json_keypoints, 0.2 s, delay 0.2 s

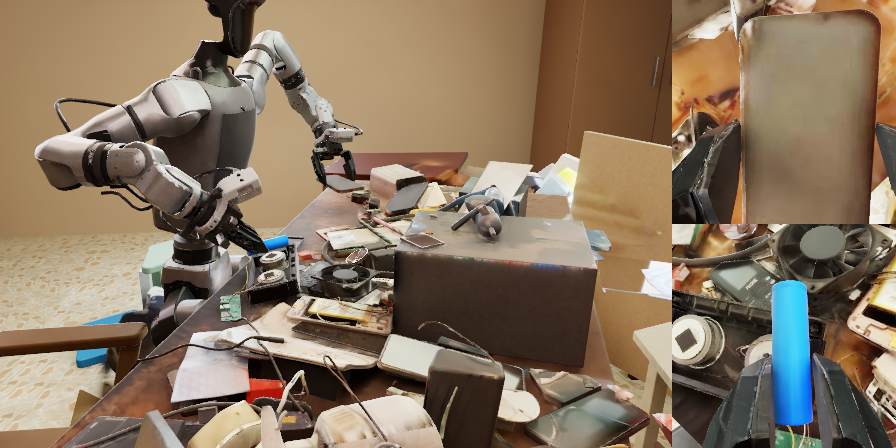R 159 -219 99, 58 51 -64, 57 -81 -13, 18. L 164 298 68, 38 -42 -83, -71 -70 3, 69. Camera 480 -1065 443, -22 92 -33, 97 23 0
{"right": {"points": [89.0, -280.6, 175.6, 147.8, -204.1, 101.8, 169.3, -234.7, 96.8]}, "left": {"points": [118.0, 348.1, 166.8, 132.0, 267.0, 68.8, 195.1, 329.2, 66.5]}}

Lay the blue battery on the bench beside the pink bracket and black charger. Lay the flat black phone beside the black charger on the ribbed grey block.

{"right": {"points": [112.7, -239.4, 172.2, 173.2, -161.3, 103.4, 185.5, -176.7, 99.7]}, "left": {"points": [130.6, 355.3, 179.3, 167.9, 292.1, 81.3, 198.1, 328.9, 80.7]}}
